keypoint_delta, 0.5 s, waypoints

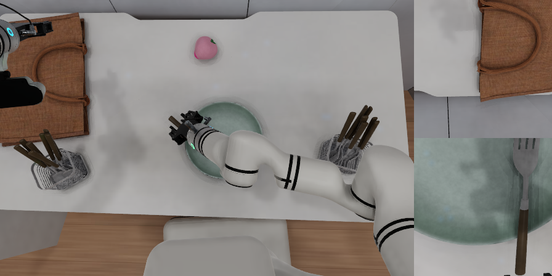R -121 800 189, -47 79 40, -65 0 -76, 38. L -400 585 345, -21 79 58, -98 -17 -12, 61. Camera 889, -6 98 18, 100 6 0

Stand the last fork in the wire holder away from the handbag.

R484541512504501503498501496 L500500500496500499504501501
